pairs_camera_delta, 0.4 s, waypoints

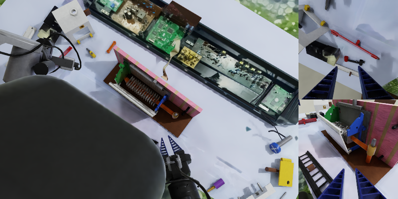R 60 143 910, -29 -82 49, 95 -31 3, 24. L -371 -158 917, -13 -20 97, -26 95 16, 45. Camera 989, 0 -18 -98

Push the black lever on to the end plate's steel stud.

R: position x=+0 y=+0 z=+0 grip=+1 | L: position x=-67 y=+10 z=+68 rotation rx=-12.6 ry=-19.4 rz=+1.8 grip=+1
